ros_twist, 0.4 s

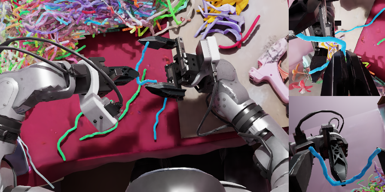R 263 50 211, 12 73 67, 96 8 -26, 80. L 250 82 183, 7 -70 -71, -21 69 -70, 3. Camera 130 -20 940, 11 11 -99, -10 -99 -12

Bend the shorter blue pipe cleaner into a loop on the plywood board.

right_twist: {linear: {x: 0.000, y: 0.000, z: 0.000}, angular: {x: 0.00, y: 0.00, z: 0.00}}
right_gripper: {position: 0.080}
left_twist: {linear: {x: 0.001, y: 0.001, z: 0.000}, angular: {x: 0.00, y: 0.00, z: 0.00}}
left_gripper: {position: 0.000}
